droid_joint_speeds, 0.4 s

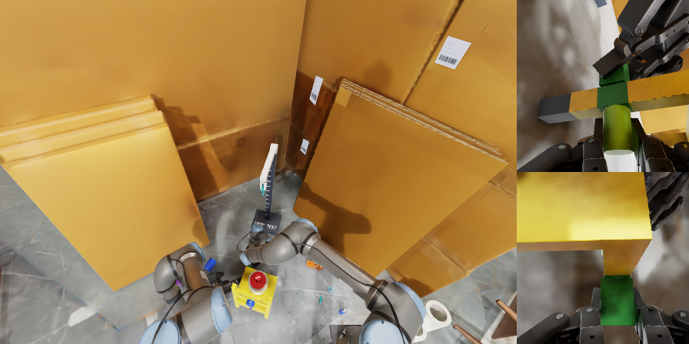R joints -49 -193 -49 -47 118 -127, 476 88 82, -52 17 -83, 31 95 0, 27. L joints -57 -216 -82 17 16 25, 413 112 87, 47 -84 -28, -9 -36 93, 26. Camera -73 52 1576, 70 -1 -72, 0 -100 2

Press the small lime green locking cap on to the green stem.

[0.00, 0.00, 0.00, 0.00, 0.00, 0.00, 1.00, -0.01, -0.01, 0.02, 0.02, 0.00, -0.04, 1.00]
